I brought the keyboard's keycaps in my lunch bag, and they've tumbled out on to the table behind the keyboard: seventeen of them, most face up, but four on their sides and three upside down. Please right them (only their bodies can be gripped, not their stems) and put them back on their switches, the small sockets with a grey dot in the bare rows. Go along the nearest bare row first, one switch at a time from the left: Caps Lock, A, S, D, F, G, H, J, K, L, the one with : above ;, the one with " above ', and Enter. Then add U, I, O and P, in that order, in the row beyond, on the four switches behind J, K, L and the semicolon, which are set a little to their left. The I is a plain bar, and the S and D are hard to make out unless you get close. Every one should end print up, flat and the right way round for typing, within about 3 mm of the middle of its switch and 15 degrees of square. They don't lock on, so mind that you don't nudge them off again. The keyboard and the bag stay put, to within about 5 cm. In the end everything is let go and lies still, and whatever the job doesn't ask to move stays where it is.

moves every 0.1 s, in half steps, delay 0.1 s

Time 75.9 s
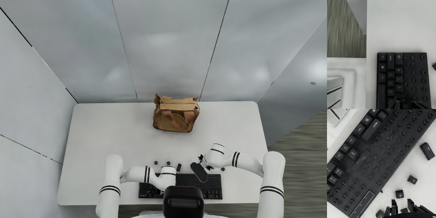C564 R549807315500600507436495577027e594703289 L488803285485599500503500600015e449716289

R495506493494490494500e480512502
R493502496
hold
hold
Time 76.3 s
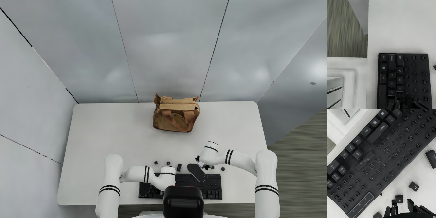C564 R547808314503600504430500572027e589704290 L488803285485599500502501600015e449715290

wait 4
R501504498 L502506501
R501510498 L502510501
R501514498 L500512500
R501516498 L501512498
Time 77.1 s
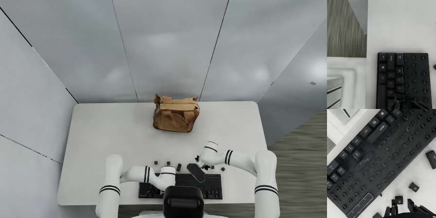C564 R547809314503600503430500571027e588704290 L488804286485599500502500600015e449715290

R501514498 L499510497
R502512497 L500508496
R502508497500498500479 L499506497502502501504
R503504499500498500479
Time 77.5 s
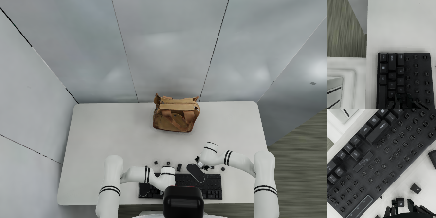C564 R547811314503600503430500571023e588706290 L488806285485599500502500600015e449716289

R503502499500500500488 L501500498500500500490
R503502499500500500493
R501502498500500500493 L501500498500500500504
R501502498500500500493
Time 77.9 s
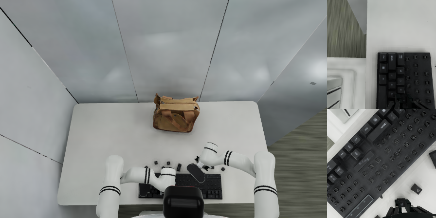C564 R547811314503600503429500571014e588706290 L488806285484599501503500600015e449716289

L501500498500500500490
hold
L500500500500500500504
hold
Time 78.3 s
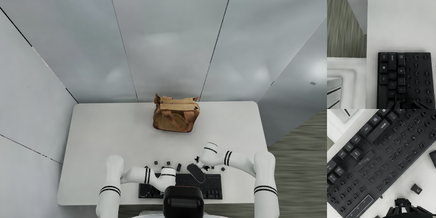C564 R547811314503600504429500571014e588706290 L488806285484599501502500600015e449716289

L500500500500500500514
L500500500500500500505
L500494500
L500488500
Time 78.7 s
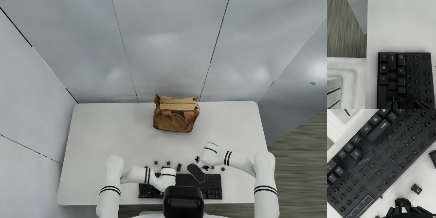C564 R547811314503600504429500571014e588706290 L488806285484599501503500600022e449716289

R493488496498490499490 L499482513498514499500
R486476492498480499490 L496478527497526498500
R456456481499448502490 L493486559492558493506
R433444472499420502490 L492496581488588488506
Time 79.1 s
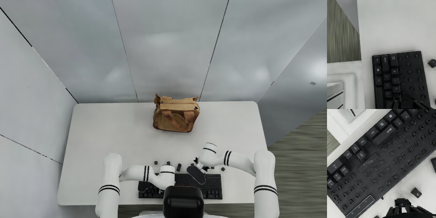C564 R545808311503600503421501561014e586704291 L488803288486599500521503598021e448713291

R418462466497406501490 L487498601491596488500
R417484463498402499490 L487498601493600489500
R411496455499400502490e437510505 L487510597495596488500
R407496457500400504490e436512502 L489524591498592487500
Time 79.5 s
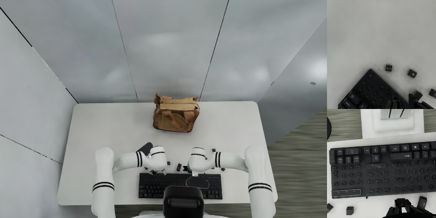C564 R529802304501600502400501496014e577700294 L486803307495600500583505555025e442704295

R410498456498400503490 L492526560500558493500
R410498456501400503490 L497522533500528496500
R409498454501400503490 L504512509499514497500
R407498453501400503490 L502504501
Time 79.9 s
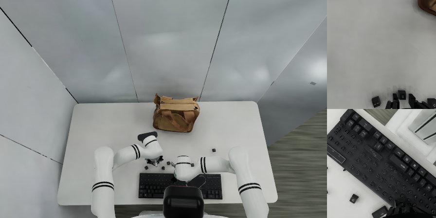C564 R512802295498600501429499429014e564701294 L485807318499600501598500519025e442704295

R412500456502406504490
R415502455501410505490
R441502470502438504490
R463502481501468503490
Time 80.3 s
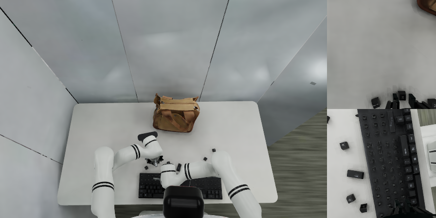C564 R496803287496600500488500401014e550701291 L485808318500600500598500519025e442704295

R483500493500486500490
R490498497
R497498498
R497498501
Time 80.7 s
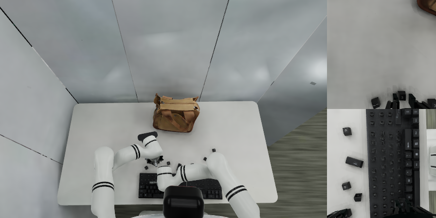C564 R493804285495600500498500400014e546701290 L485808318500600500598500519025e442704295

R497498501
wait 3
R500504500 L502504501
R500508500 L502508501
R499512497 L503510499
R499514497 L501512498
R499512497 L500510500
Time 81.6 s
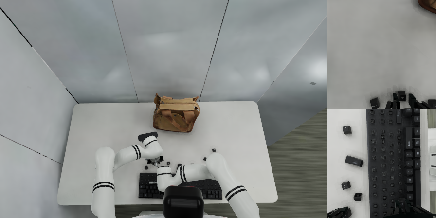C564 R493805285495600500498500400014e546701289 L485809318500600500598500519025e443705295

R500510496e496494500 L500508500
R500508496500500500505e495492501 L501504503500502500480
L499502502500502500480
L500500500500500500489
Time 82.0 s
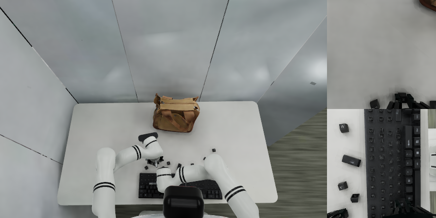C564 R493806284495600500498500400014e545701289 L485811318500600500598500519016e443706294

L500500500500500500492
L500500500500500500492
L500500500500500500492
hold
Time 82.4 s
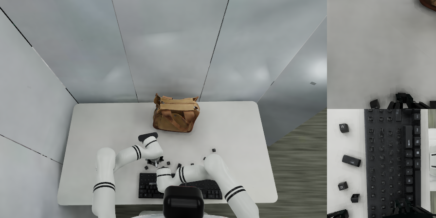C564 R493807284495600500498500400014e545701289 L485811318500600500598500519014e443706294

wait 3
R500500500500500500514
R500498500500500500505
R499494502
R500488500
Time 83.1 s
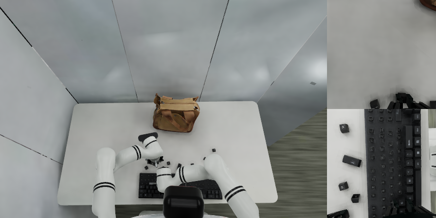C564 R493806285495600500498500400021e545701289 L485811318500600500598500519014e443706294

R512482507
R523478516
R557486541500498500507
R583494556498496499507
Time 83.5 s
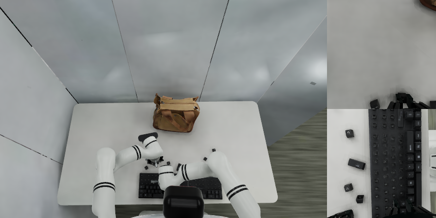C564 R496803287495600500499500400020e549699292 L485811318500600500598500519014e443706294

R602500571500498496505 L504488493500492500490
R601500568501496498500 L505476487500484500490
R602500567 L513460466500456500490
R603500569501498498500e589506499 L519450448502432501490
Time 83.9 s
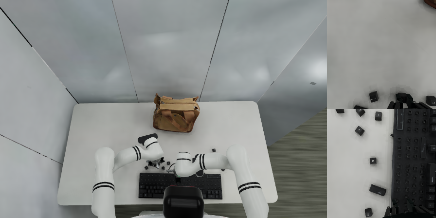C564 R516803300496600500504500400025e566696296 L486808315500600499595500531014e442705294

R601500568499498497500e581510492 L524466435500424500490
R605502566499498497500 L522488434502420501490
R605500566499498497500 L525500429500418500490
R601500566499498497500 L531500423498420499490
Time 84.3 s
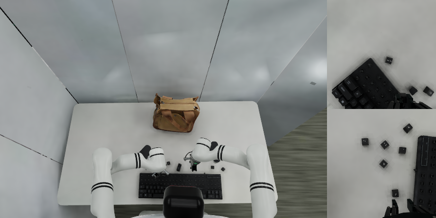C564 R536803314498600500508500400025e581697295 L491802301500600500561500579014e441706294

R599500565 L528504428500422500490
R598500562500498500500 L530506429500426500490
R597512559501498498500 L519506451500452500490
R592526556499498497500 L512506472500476500490e510528483
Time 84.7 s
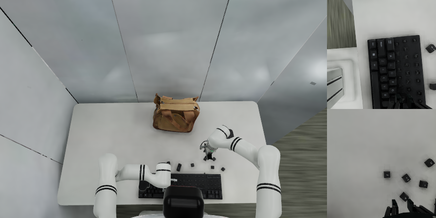C564 R557803329499600501511501401025e588697293 L497803287500600500510500600014e444714290

R557528533e485534494 L502504492500490500490
R522524510 L505500496
R503518495
R499508495
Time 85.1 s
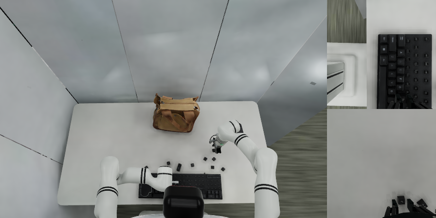C564 R569807336501600501512501401025e587701292 L498803285500600500502500600014e446717288

R495502497
R497500498
R497500498
R497500498
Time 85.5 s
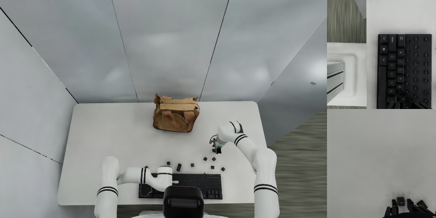C564 R569808336501600500512500401025e587702292 L498803285500600500502500600014e446717288

hold
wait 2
R499506497 L500504500
R499510495 L502508501
R500514496 L503512499
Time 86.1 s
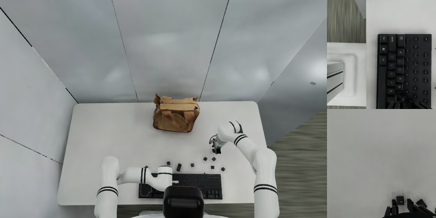C564 R568808335500600500512500401025e586702292 L498804285500600500502500600014e446717288

R503514499 L502514497
R503512499 L500512496
R502510501 L500508496
R502508501500498500480 L499504497500500500504
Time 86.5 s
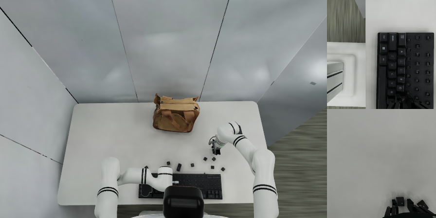C564 R568811335500600500512500401025e586703291 L498806285500600500502500600014e446718287

R502504501500498500480
R499500502500500500489
R501500503500500500493
R499500502500500500493
